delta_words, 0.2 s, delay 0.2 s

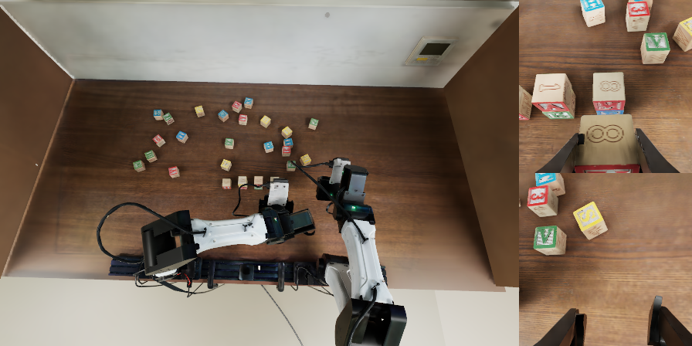R 214 815 285, -13 76 64, 98 17 -1, 43. L 48 824 242, 0 64 77, 100 2 -2, 30. Camera 933, 0 93 36, 100 0 0

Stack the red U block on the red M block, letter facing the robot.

R right 0 open 1 L right 1 up 5 away 1 tipaway 1 close 11
